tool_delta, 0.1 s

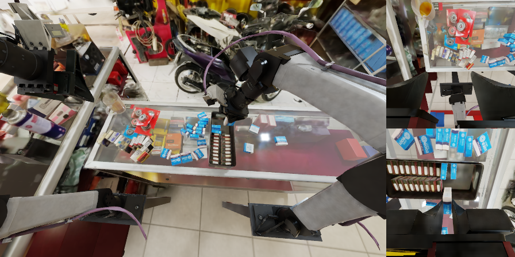R 135 416 267, -38 93 2, 6 0 100, 15. L -334 250 242, 5 88 47, 100 -1 -8, 87. Camera 550, -2 88 48, 100 2 0

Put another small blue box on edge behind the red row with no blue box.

R495501510500499505485 L500500500500500500500
